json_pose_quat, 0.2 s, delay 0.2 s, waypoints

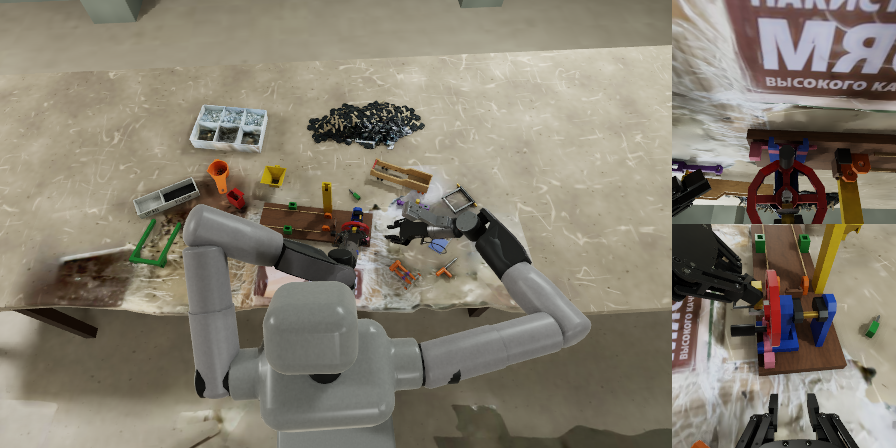R 429 -209 64, 28 75 -60, 95 -30 6, 27. L 415 -93 106, 74 -18 -65, 18 98 -8, 11. Camera -122 -22 1145, 48 -1 -88, -5 -100 -1
{"right": {"position": [0.429, -0.209, 0.064], "rotation": [0.241, -0.713, -0.540, -0.377], "gripper": 0.027}, "left": {"position": [0.415, -0.093, 0.106], "rotation": [0.413, 0.064, 0.905, -0.072], "gripper": 0.011}}

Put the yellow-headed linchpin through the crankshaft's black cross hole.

{"right": {"position": [0.430, -0.209, 0.065], "rotation": [0.241, -0.714, -0.539, -0.377]}, "left": {"position": [0.415, -0.093, 0.100], "rotation": [0.414, 0.065, 0.905, -0.072], "gripper": 0.000}}
